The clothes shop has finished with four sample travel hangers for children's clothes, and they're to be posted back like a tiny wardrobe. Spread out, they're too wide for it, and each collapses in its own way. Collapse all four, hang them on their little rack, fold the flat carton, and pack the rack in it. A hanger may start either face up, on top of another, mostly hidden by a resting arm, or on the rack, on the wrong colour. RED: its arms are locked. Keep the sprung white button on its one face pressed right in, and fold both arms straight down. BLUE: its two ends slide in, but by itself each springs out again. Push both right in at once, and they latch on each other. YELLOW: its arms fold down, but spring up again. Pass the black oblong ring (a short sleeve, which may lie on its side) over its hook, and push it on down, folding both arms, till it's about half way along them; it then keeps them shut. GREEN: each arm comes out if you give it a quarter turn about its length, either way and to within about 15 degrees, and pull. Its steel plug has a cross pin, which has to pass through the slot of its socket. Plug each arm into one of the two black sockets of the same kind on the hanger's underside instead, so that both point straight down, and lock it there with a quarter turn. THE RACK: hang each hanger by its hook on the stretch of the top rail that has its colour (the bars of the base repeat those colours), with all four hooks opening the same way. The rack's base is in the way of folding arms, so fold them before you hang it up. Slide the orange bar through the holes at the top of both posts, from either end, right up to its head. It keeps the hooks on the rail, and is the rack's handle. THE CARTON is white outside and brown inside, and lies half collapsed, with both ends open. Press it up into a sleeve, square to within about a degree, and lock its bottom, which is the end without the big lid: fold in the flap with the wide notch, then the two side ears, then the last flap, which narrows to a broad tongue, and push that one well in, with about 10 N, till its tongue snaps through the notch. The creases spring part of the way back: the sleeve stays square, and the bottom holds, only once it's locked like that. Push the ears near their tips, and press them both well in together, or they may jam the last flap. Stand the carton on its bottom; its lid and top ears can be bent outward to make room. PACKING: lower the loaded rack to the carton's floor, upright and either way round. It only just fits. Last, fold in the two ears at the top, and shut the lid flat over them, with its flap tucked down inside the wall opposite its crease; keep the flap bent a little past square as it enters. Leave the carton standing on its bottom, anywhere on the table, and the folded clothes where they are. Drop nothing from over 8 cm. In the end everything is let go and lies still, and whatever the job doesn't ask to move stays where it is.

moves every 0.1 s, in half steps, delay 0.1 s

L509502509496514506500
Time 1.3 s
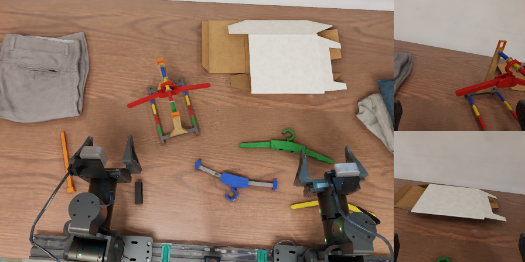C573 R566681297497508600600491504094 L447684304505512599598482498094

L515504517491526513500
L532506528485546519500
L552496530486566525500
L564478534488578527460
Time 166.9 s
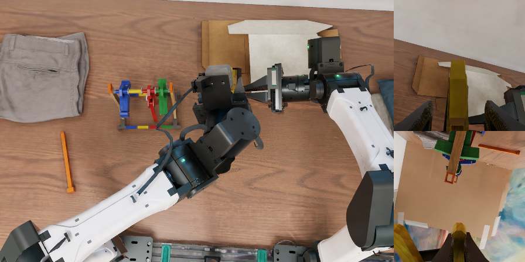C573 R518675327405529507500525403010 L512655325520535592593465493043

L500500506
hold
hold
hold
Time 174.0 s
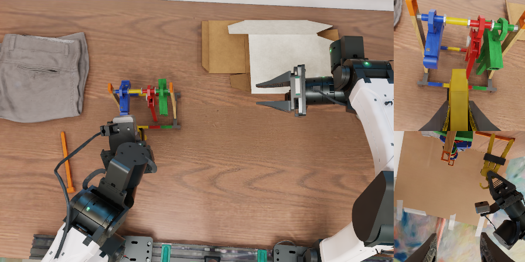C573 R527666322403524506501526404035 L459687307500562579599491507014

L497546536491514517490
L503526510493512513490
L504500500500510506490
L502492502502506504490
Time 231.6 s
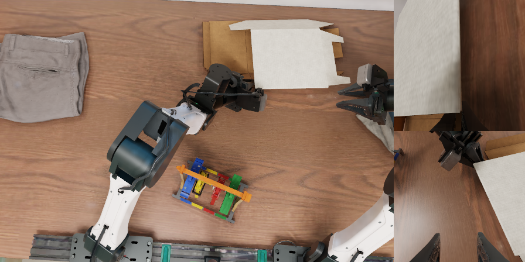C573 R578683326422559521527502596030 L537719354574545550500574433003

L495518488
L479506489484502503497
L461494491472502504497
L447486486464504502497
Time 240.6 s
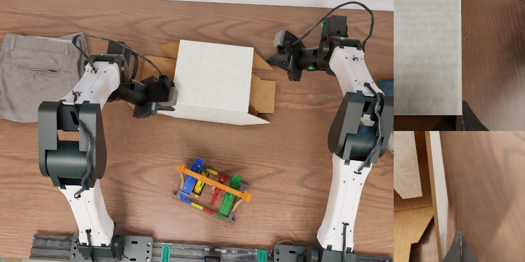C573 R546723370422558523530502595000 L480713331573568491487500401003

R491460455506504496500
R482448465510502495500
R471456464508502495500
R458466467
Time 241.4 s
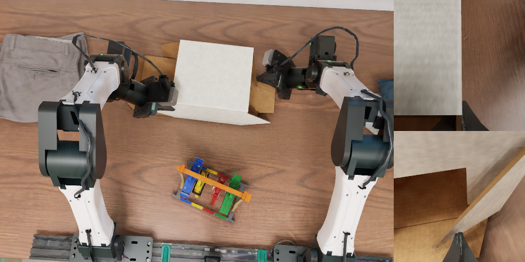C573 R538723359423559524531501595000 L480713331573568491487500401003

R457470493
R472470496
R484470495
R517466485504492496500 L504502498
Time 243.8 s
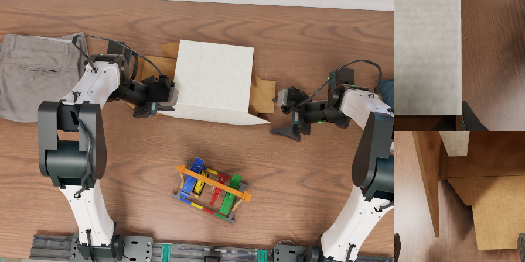C573 R547723330423563512516501599092 L480713331573568491487500401003

R482480497
R484478497
R480480497
R480480497
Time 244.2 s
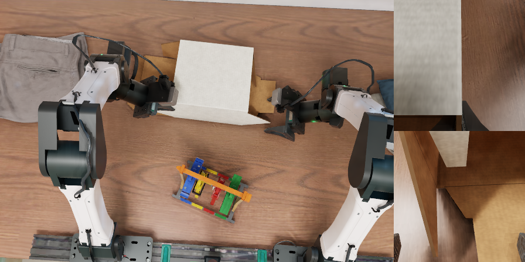C573 R544723330423563512517502598092 L480713331573568491487500401003

R482480497
R482480497
R488480497
R494478494
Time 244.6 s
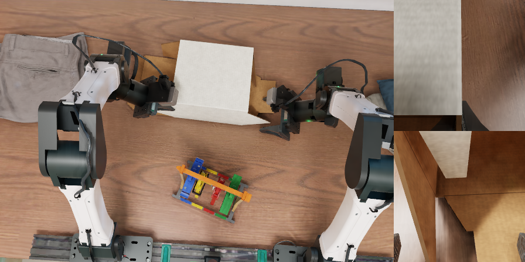C573 R541724331423563512517503598092 L480713331573568491487500401003

R498478496
R500478496
R500478496
R500478496506500498500
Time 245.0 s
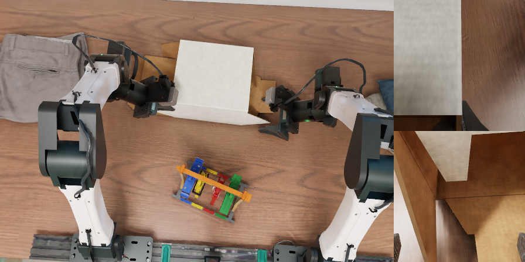C573 R540724331423563512518503598092 L480713331573568491487500401003

R500482498
R500492498
R500500496
R502504496
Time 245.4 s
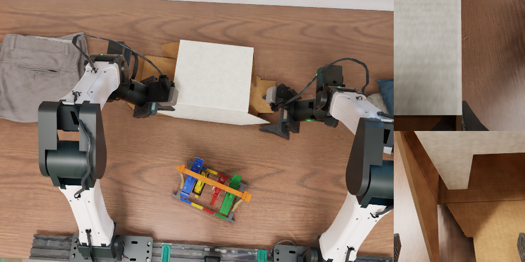C573 R540721331423563514518501598092 L480713331573568491487500401003

hold
hold
hold
hold
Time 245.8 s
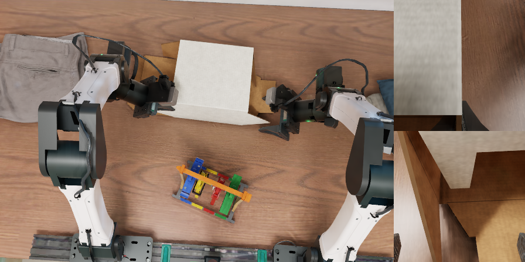C573 R540721330424563513518501598092 L480713331573568491487500401003

R506500530502496500500
R512502559502494502500
R513504567506494502500
R506518556504494502500
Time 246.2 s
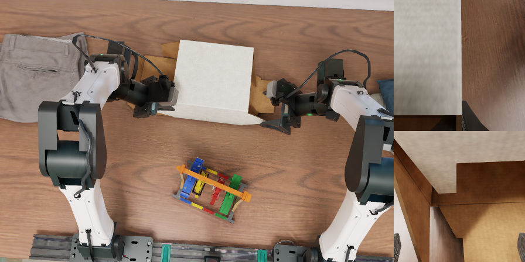C573 R541719335424563513517500599092 L480713331573568491487500401003

R499522542
R491520551
R482518551
R471518544
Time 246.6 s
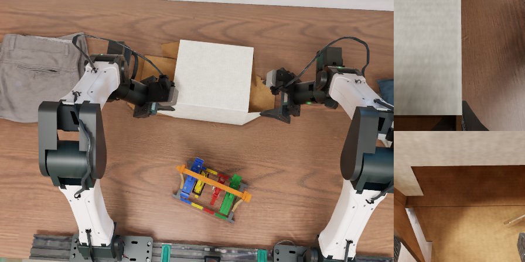C573 R540719342424563513515498599092 L480713331573568491488500401003

R465520539
R462520531494502502500
R460520527494502504500
R463520521492502505500
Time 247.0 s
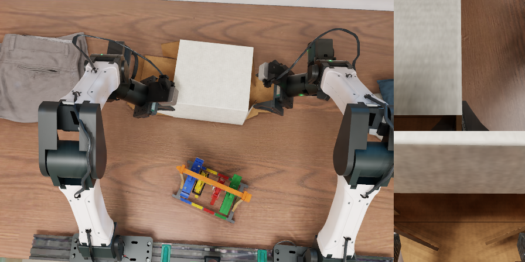C573 R536719347424564513514497599092 L480713332573568491488500401003

R461520515494500504500
R469520510494498504500
R474520508494498504500
R506510502494498506500
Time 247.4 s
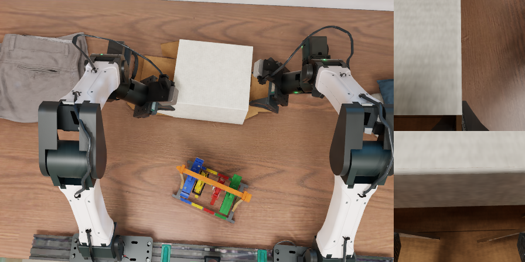C573 R534719349425565514516497599092 L480713332573568491488499401003

R536500498494496506500
R544498499498496506500
R563480506505494510460
R574464501505494512460
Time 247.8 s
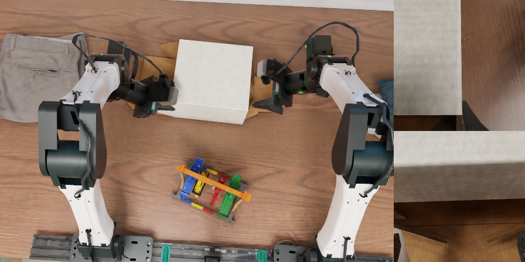C573 R537717347425565510515502599082 L480713332573568491488499401003

R578446503511492513460
R579442505515490515476
R551464511515490513488
R525490518517492509500
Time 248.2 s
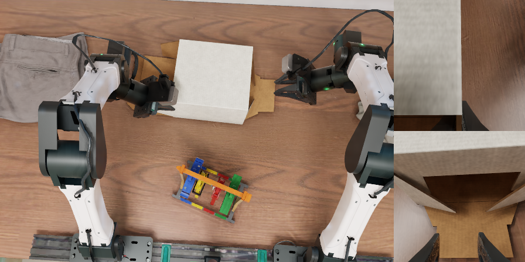C573 R549706344422562508513504599030 L480713332573568491488499401003

R509516511509494507500
R502522506501498508500
R503522508499500508500
R503520508499500508500
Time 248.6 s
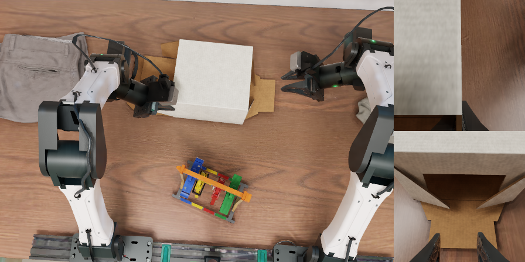C573 R551704346421561510511499599030 L480713332573568491488499401003

R502518506
R502506506
R502498504
R502496504 L502502498
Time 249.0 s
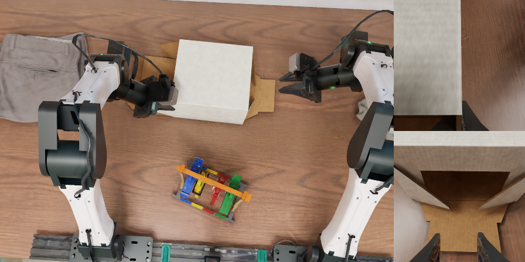C573 R551706346419558508510500599030 L480713332573568491488499401003

hold
hold
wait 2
R519524491
R537548481498502498500
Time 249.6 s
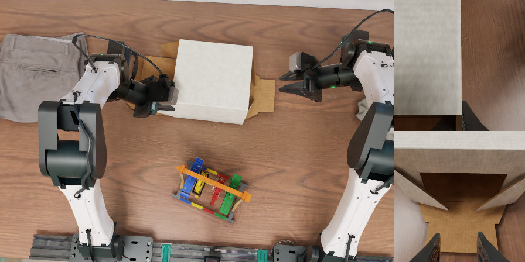C573 R551706346419558509510499599030 L480713332573568491488499401003

R538558475
R532574470
R522574470498500498500
R514568473
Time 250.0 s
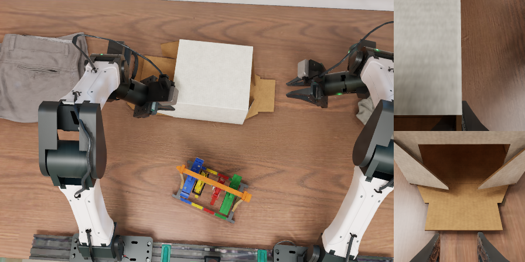C573 R557713345419557511513499599030 L480713332573568491488499401003

R506560474
R500554478496498498500
R494548478494498498500
R495544480494498498500
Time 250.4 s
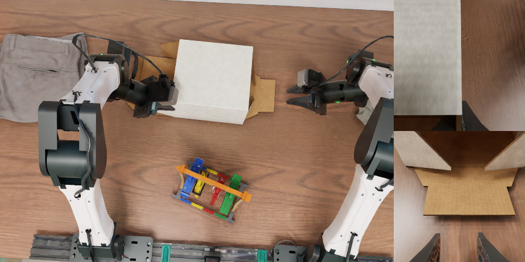C573 R559720343419557512513498599030 L480713332573568491488499401003

R495536482494498496500
R491532483494498496500
R485528485494498496500
R481530483494498498500
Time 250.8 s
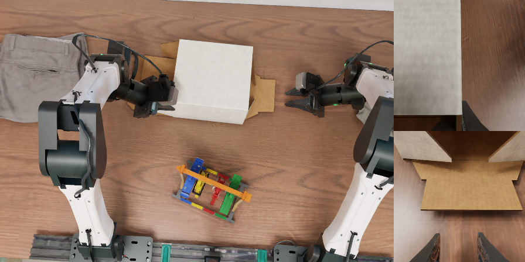C573 R559723343419557512513497599030 L480713332573568491488499401003

R481530483492498499500
R481526483490500499500
R481520483490500499500 L502502498
R483518481490498499500
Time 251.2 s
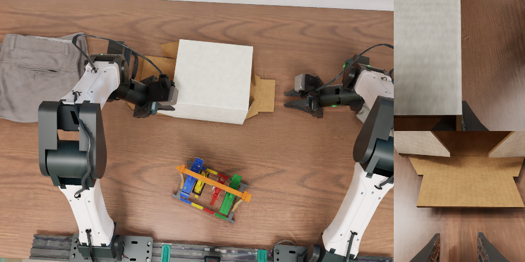C573 R558725343419557513513496599030 L480713332573568491488499401003

R485514483490498499500
R485514485492498499500
R485514485492498499500
R487514485492498499500
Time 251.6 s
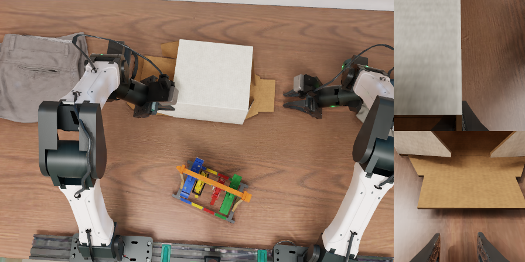C573 R558726342419557513513497599030 L480713332573568491488499401003

R493510490
R500506496
R502504498
hold
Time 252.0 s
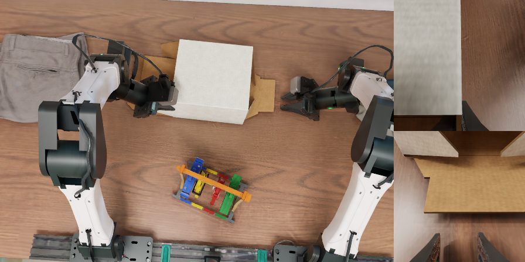C573 R556727341419558511513500599030 L480713332573568491488499401003

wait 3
R496502500 L500502498500500496497
R492502501 L500502498500500494497
R492502501 L498502498499500492497
R494500500 L498500496497502490497
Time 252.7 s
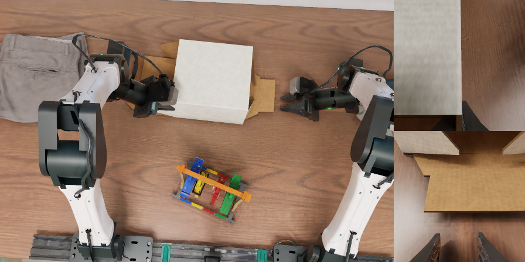C573 R556728341420558510513500599030 L480713332573567491488499401003

R492498503 L500500496499502490497
R486498503 L500502498502502494497
R474496504
R466494504 L500502496
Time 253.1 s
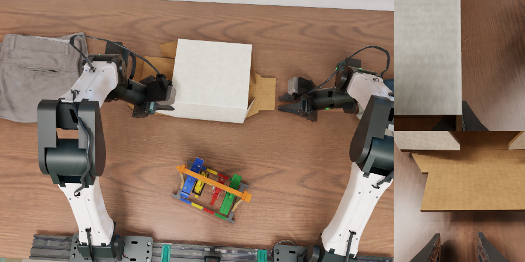C573 R555728341419558511513500599030 L480713332575565491488499401003

R460494503 L500502496
R458494501 L500502496
R468482498498500494500 L500502496
R478472496496500494500 L500502496
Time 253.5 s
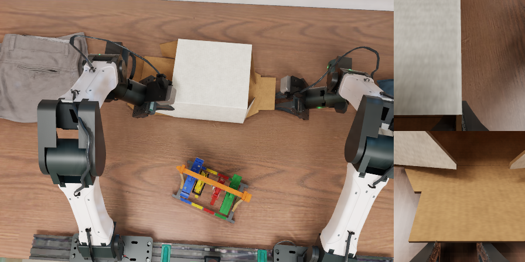C573 R549728342418556511513499599030 L480713332575565491488499401003

R482452497498500494500 L502502496
R482434503502500494500 L504502496500502502497
R472416506506500504500 L504502496500502504497
R467402512511500513500 L506502496500502506497
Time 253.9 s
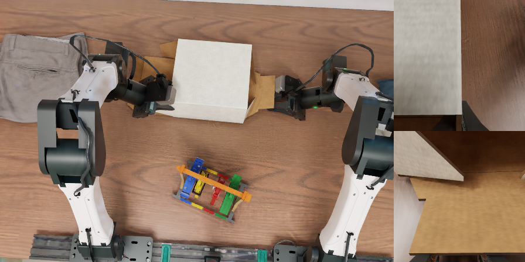C573 R546727341419559508513504599030 L480713332575565491488499401003

R453402513514500525500 L506502496500502506497
R445404514512500531500 L506502496500502506497
R453416511512500529500 L506500496
R445418512512498529500 L506500496
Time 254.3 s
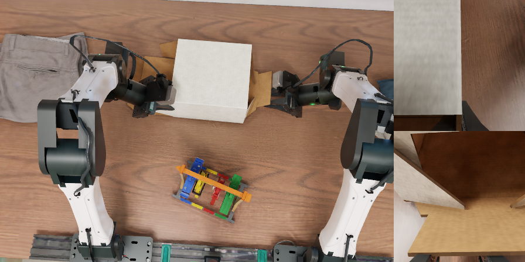C573 R542721342416554509513504599030 L480713332575565491488499401003

R443420510512498529500 L506500496
R447424510512498527500 L506500496
R456424507510498525500 L506500496
R458424507510498523500 L506500496
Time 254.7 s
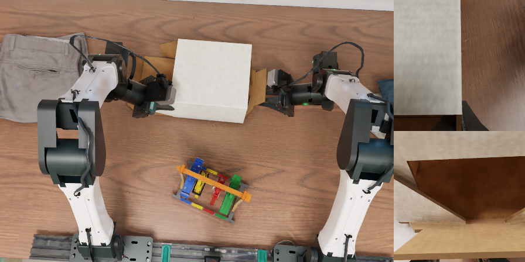C573 R537721343413548511514503599030 L480713332575565491489499401003

R456426507511496521500 L506500496
R452426505511494521500 L506500496
R450426503511494521500 L506500494
R448426504511492521500 L506500494
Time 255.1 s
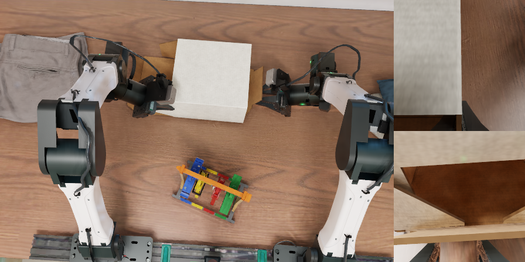C573 R535721344412545513516503599030 L480713332575565491489498401003

R452428501510492521500 L506500494
R458428501511492519500 L506500494
R464430498511492517500 L506500494502502506497
R466430498511492515500 L506500494502504506497
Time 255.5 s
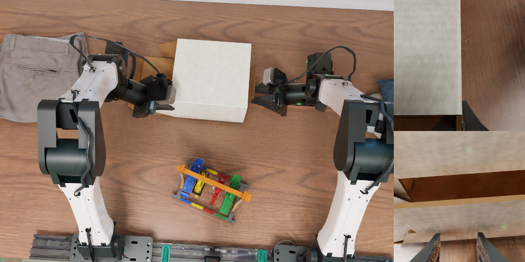C573 R533720344411543514517504598030 L480713332575565491489498401003

R466430498513490515500 L506500494502504506497
R468430498513490515500 L506500494502502506497
R472434500513492513500 L506500494502504506497
R482446501509494513500 L506500494502504504497
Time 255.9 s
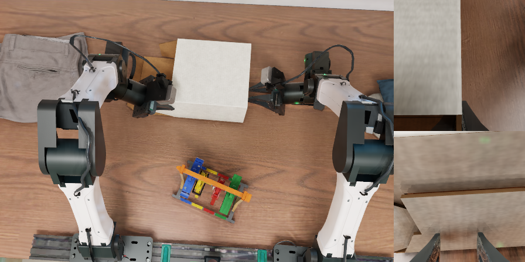C573 R530717344410541513515502599030 L480713332575565491489498401003

R490468501505496510500 L506500494502504504497
R494490498500498506500 L508500493502504506497
R496498500 L508500493502504506497
L506500494502504504497
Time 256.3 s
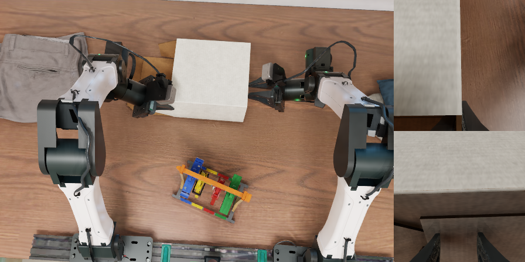C573 R529712345408537513514501599030 L480713332575565491489498401003

R496498500 L506500494502504504497
R496498500 L506500494502504504497
L506500494502504504497
L506500494502504504497
L506500494502504504497
L508500493502504504497
L506500494502504504497
L506500494502504504497
R494496500 L508500493502504504497
R492492501 L508500493502504504497
R490488501 L506500494502504506497
R486486501 L506500494502504504497
R482486501 L508500493502504504497
R478488500 L508500493502504504497
R478494498 L508500493502504504497
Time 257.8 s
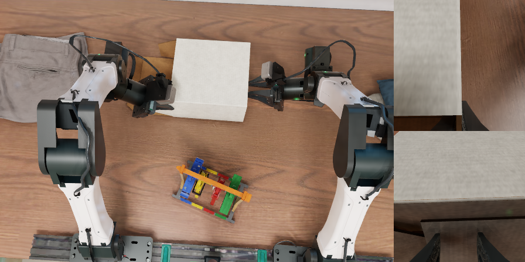C573 R528710345408536513514500599030 L480713332575565491490498401003

R480500495 L508500493502504506497
R478502496 L507500491502504506497
R474502496 L507500491502504504497
R472504494 L507500491502504504497
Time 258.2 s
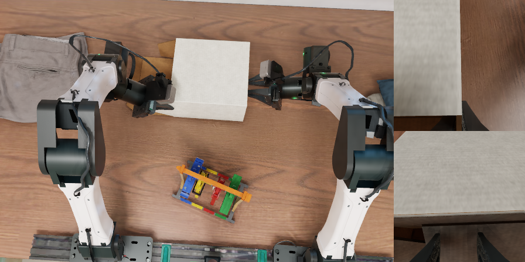C573 R526709345407535513514499599030 L480713332575565491490498401003

R478508496 L507500491502504504497
R488510495 L507502491502506504497
R490508497 L507500491502506504497
R492508497 L507500491502504504497
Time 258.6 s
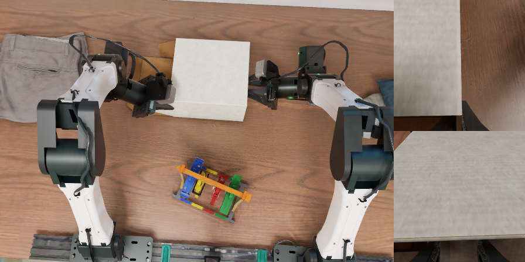C573 R524709345407534513514500599030 L480713332575565491490498401003

R492508497 L507502491502504504497
R492508497 L507500491502504504497
R492508497 L507500491502506504497
R492508497 L507500491502506504497
R492508497 L507500491502504504497
R492508497 L508500493502504504497
R492508497 L507502491502504504497
R492508497 L507500491502506504497
R492508497 L507500491502506504497
R492508497 L507500491502504504497
R494516496 L508500493502504504497
R494524496 L507500491502504504497
R496530496 L507500491502506504497
R498536496 L507502491502506504497
R498540496498500494500 L507500491504504504497
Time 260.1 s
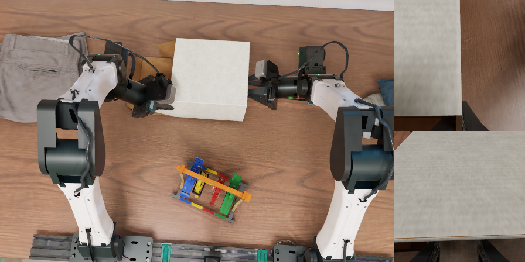C573 R524709345407534513514499599030 L480713332575565491490498401003

R500546496498500494500 L507500491502504504497
R500550496498500494500 L507502491502504504497
R502554496496500494500 L507500491502506504497
R502554496493500492500 L507502491502506504497
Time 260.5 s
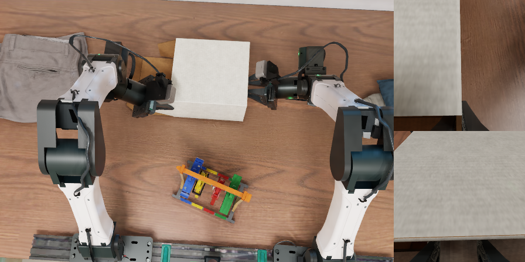C573 R524709345407533513514498599030 L480713332575565491490498401003

R502554496493500492500 L507500491502504504497
R502554496495500492500 L507500491502504504497
R502554496495500492500 L507500491502504504497
R502554496493500492500 L507502491502506504497
R502554496493500492500 L507500491502506504497
R502552498493502492500 L507500491502504504497
R506542500495504492500 L508500493502504504497
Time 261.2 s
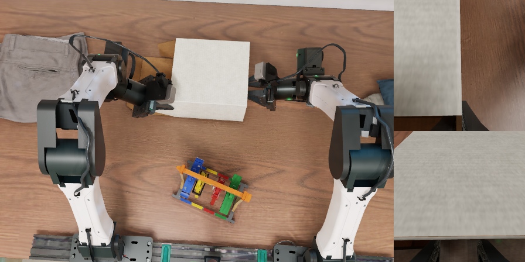C573 R523711345406532512512498599030 L480713332575565491490498401003

R510530503495504492500 L507500491502504504497
R510528503495506490500 L507500491
R510526503495506490500 L505500492
R510522503495506492500 L505502492
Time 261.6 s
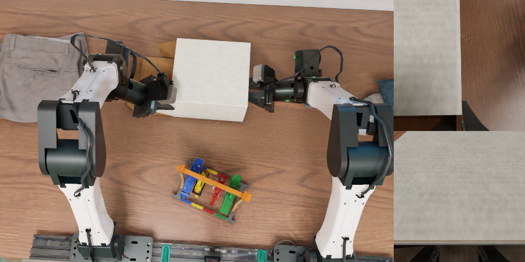C573 R522712344406532511511498599030 L480713332574566491490498401003

R510522503495506492500 L505502492
R510520501495504492500 L505500492
R508520501495504492500 L503500492
R508518503495504492500 L503500492
R508516503496504494500 L503500492
R508514503498504494500 L503500492
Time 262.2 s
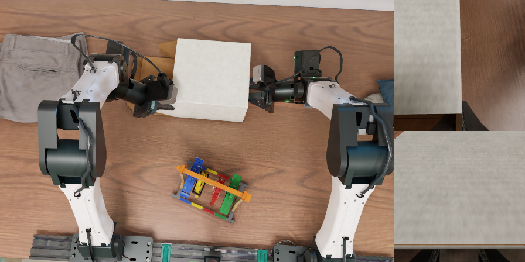C573 R523713344406532511511498599030 L480713332574567491490498401003

R508514503498504494500 L503500492
R508512503498504494500 L503500492
R508512503496504494500 L503500492
R506510504498504496500 L503500492
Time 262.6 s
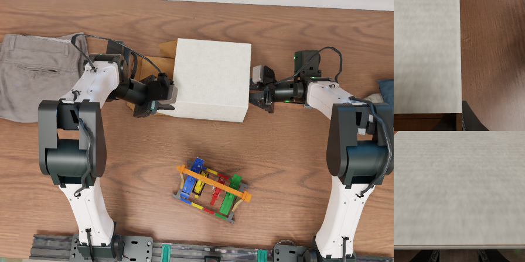C573 R523714344407534511512499599030 L480713332574567491490498401003

R506502504 L503500492
R504498502 L503500492
L503500492
L503500492
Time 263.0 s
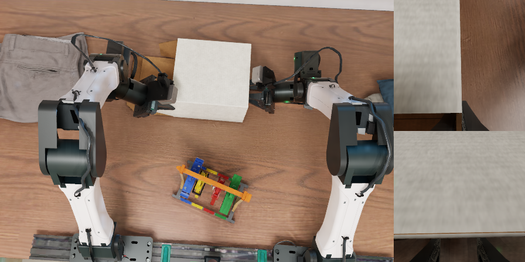C573 R523716345407536512512499599030 L480713332574567491490498401003

L503500492
L503500492
L503500492
L503500492
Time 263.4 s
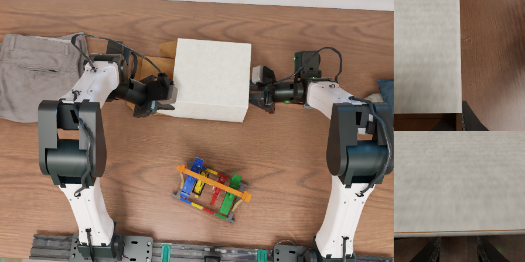C573 R523716345408536512513500599030 L480713332574567491490498401003

L503500492
L503500492
L503500492
R508498497 L503500492
R518500497 L503500492
R524502498 L503500492
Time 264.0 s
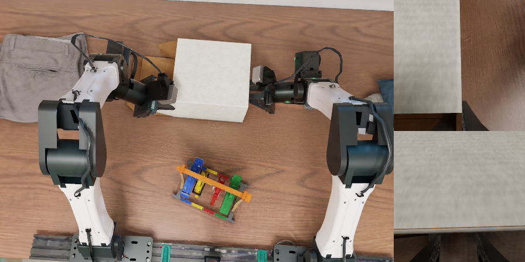C573 R524716345408536512513500599030 L480713332574567491490498401003

R528502500 L503500492
R532496506508498501500 L503500492
R537486511512496501500 L503500492
R551472518516496497500 L503500492
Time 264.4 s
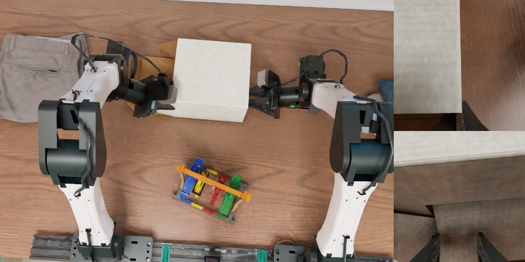C573 R528719342408538510514508599030 L480713332574567491490498401003

R564464522520496493500 L503500492
R582446532523496482500 L503500492
R593432540524496474500 L503500492
R597424543528494466500 L503500492
